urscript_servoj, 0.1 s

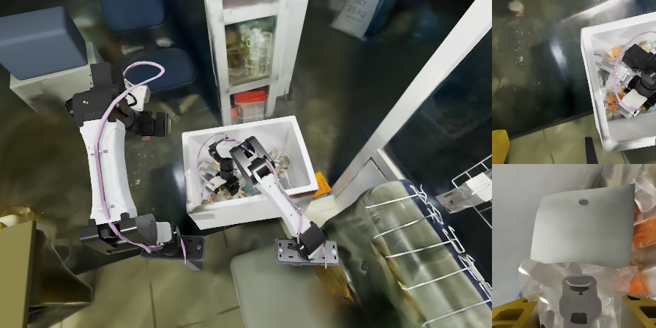R joints 40 163 116 -64 -17 -100, 274 70 167, -46 0 -89, 61 72 -31, 44. L joints 14 76 98 -84 5 11, 270 275 641, 48 3 -87, 3 -100 -1, 94. Camera -155 -16 1212, 48 1 -88, 3 -100 1
servoj([0.7035, 2.8466, 2.0216, -1.1178, -0.3026, -1.7384]) # right
rq_move(137) # right
servoj([0.2385, 1.3321, 1.7147, -1.4584, 0.0892, 0.1900]) # left
rq_move(0) # left

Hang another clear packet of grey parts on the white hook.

servoj([0.6749, 2.5951, 1.9756, -1.2797, -0.2849, -1.7730]) # right
rq_move(255) # right
